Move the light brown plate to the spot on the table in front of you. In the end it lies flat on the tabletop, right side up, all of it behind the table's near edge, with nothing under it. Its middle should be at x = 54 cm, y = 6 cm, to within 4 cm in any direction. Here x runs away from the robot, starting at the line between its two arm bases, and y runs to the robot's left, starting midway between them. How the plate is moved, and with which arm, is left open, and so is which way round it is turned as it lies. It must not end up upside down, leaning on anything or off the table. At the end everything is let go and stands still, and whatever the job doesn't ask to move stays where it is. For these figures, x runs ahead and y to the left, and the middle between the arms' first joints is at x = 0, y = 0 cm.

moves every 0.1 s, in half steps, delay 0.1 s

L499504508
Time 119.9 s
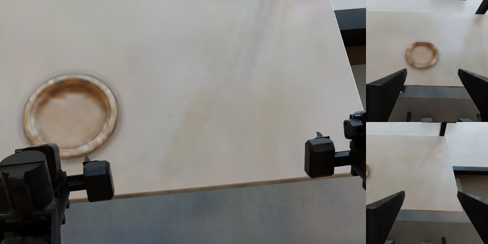C564 R573680338491564576599499513087 L450680322491566574599499513086

L492516531498502502500
L486536561496506501500
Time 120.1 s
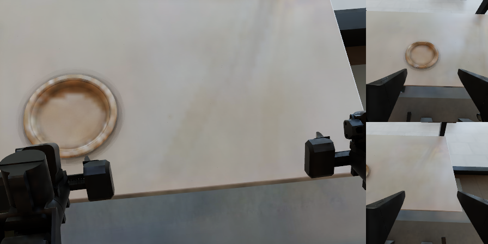C564 R573681338491565576599499513086 L449681324491566574599499513086

L479554586494508501500
L471572601494510503500
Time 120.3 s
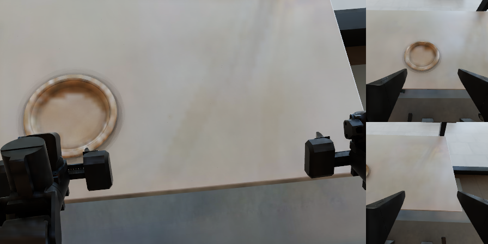C564 R573681338491565576599499513086 L448686330493568573599500510086

L466592609494510503500
L462610608494512503500
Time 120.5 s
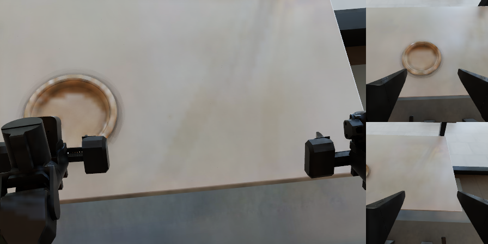C564 R573681338491565576599499513086 L445694340495570572600501507086

L459624602494512503500
L456626587496512501500
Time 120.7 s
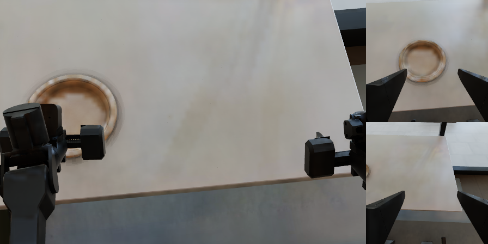C564 R573681338491565576599499513086 L441706351497571570600501503086

L461624570496510501500
L465610552496508501500
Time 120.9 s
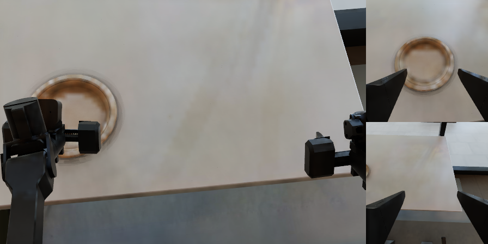C564 R573681338491565576599499513086 L437719359500573569600502498086

L475588537498508500500
L483552520
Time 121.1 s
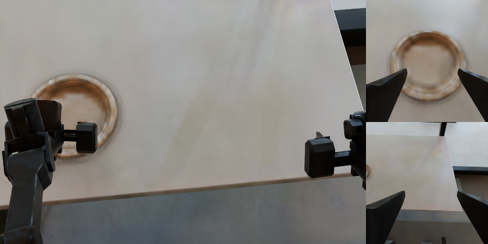C564 R573681338491565576599499513086 L434730363502574567600502495086

L491518509
L498504502
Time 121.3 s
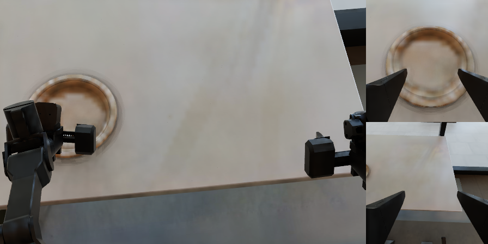C564 R573681338491565576599499513086 L432734365503574567600501494086

hold
hold
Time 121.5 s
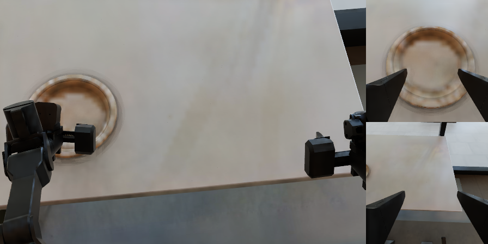C564 R573681338491565576599499513086 L432734365503574568600501494086

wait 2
L501510506
L504518515
L506524519
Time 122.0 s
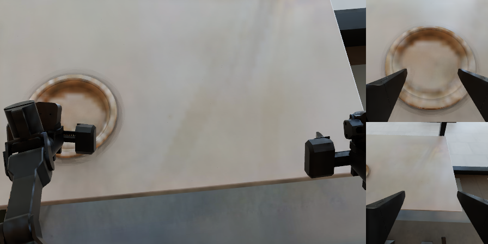C564 R573681338491565576599499513086 L433736366503574568600501494086

L506522519
L504522519
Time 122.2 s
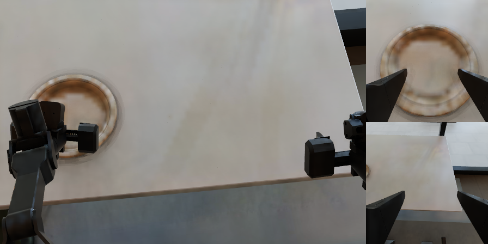C564 R573681338491565576599499513086 L434738367504574568600501493086

L504524519
L504524519500500502500
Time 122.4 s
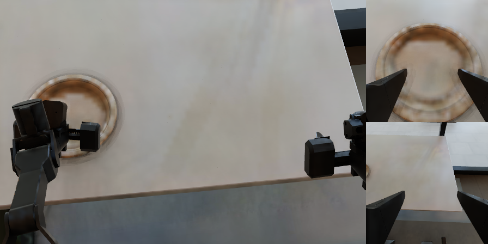C564 R573681338491565576599499513086 L434741369504574568600501493086

L506520517
L504520515
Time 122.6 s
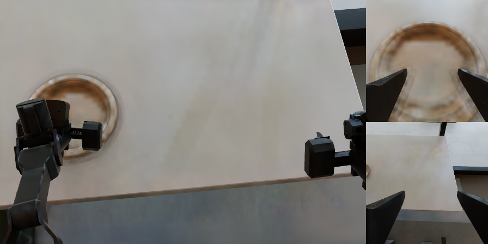C564 R573681338491565576599499513086 L434743371503574567600502493086

L504520517
L510520515
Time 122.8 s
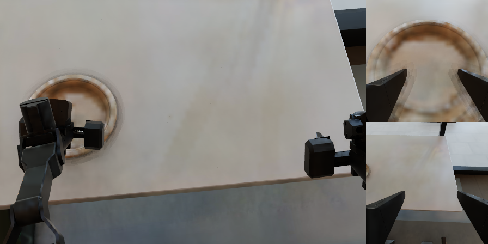C564 R573681338491565576599499513086 L435745372503574567600502493086

L516520514
L521514507
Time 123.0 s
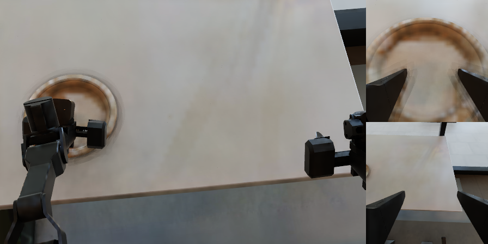C564 R573681338491565576599499513086 L436747374503574567600502493086

L526506503
L529506498
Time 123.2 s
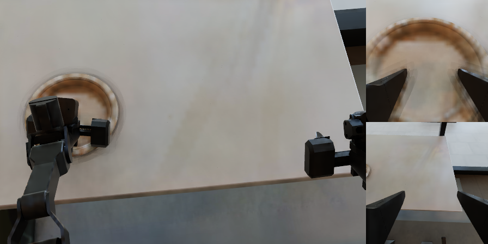C564 R573681338491565576599499513086 L438747375503573568600503493086

L529508496
L531506494
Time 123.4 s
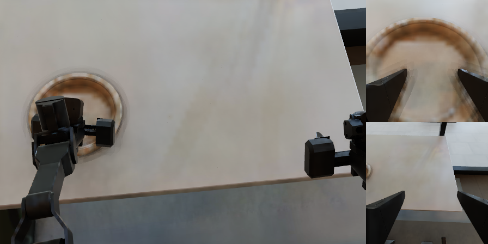C564 R573681338491565576599499513086 L441747375503573568600503493086

L531504494
L533506494
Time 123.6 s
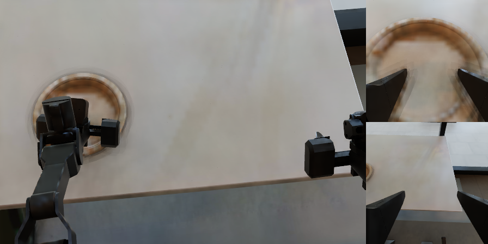C564 R573681338491565576599499513086 L444747374502573568600503493086

L531506494
L531504496
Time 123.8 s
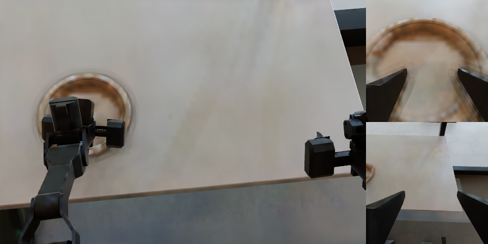C564 R573681338491565576599499513086 L447747374502573568600503493086

L529506496
L529506494
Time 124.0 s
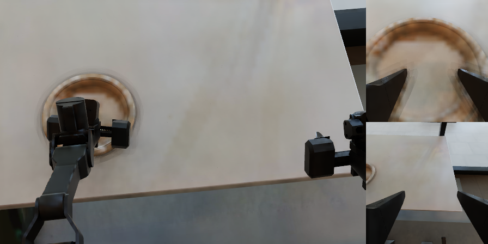C564 R573681338491565576599499513086 L450747374502573568600503493086

L529506494
L529506494
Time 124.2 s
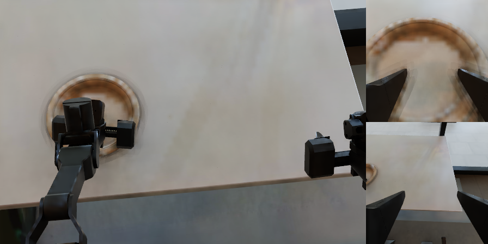C564 R573681338491565576599499513086 L453747374502573568600503493086

L531506496
L531506494
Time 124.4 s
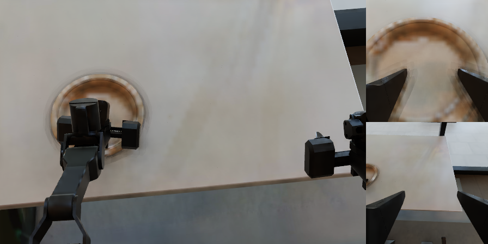C564 R573681338491565576599499513086 L456747373502573568600503493086

L531506494
L529506494
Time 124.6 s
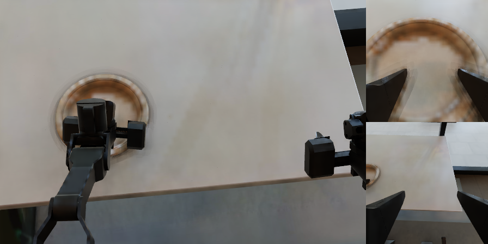C564 R573681338491565576599499513086 L459747373502573568600503493086

L529506494
L529506494
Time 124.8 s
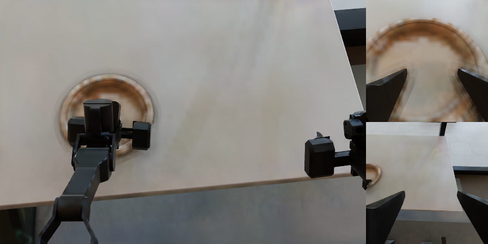C564 R573681338491565576599499513086 L462747373502573568600503493086

L529504496
L531504494
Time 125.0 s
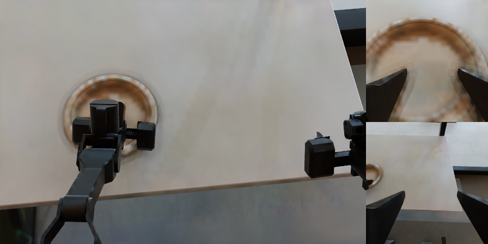C564 R573681338491565576599499513086 L464747373502573568600503493086

L531506494
L529506494
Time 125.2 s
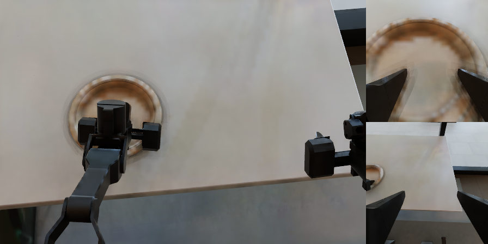C564 R573681338491565576599499513086 L467747372502573568600504493086

L529506496
L529506494
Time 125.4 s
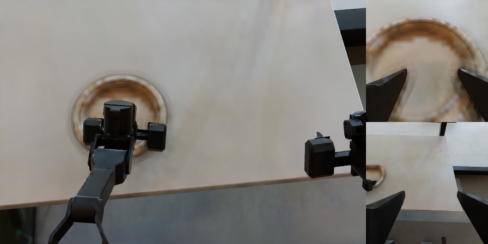C564 R573681338491565576599499513086 L470747372502573568600504493086

L529504496
L529506494
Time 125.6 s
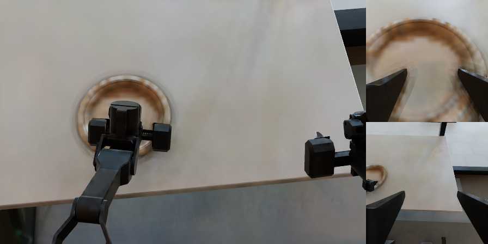C564 R573681338491565576599499513086 L473747372502573568600504493086

L529506494
L529506496
